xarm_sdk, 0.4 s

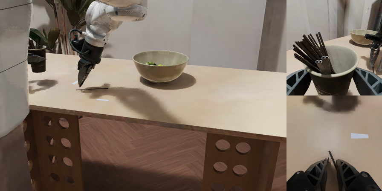R 503 61 26, -2 38 -93, 100 5 0, 15. L 516 245 104, 78 -57 -26, -59 -80 0, 63. Camera -513 -510 450, 88 29 -38, 31 -95 0
right.set_servo_cartesian([503.4, 61.0, 25.6, 180.0, -22.2, 92.6])
right.set_gripper_position(153)
left.set_servo_cartesian([515.9, 244.5, 103.7, -179.1, -75.2, -37.4])
left.set_gripper_position(626)

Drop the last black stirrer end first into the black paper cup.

right.set_servo_cartesian([503.0, 59.7, 19.8, 179.9, -22.1, 92.6])
right.set_gripper_position(157)
left.set_servo_cartesian([515.8, 244.4, 103.6, -179.2, -75.1, -37.2])
left.set_gripper_position(563)
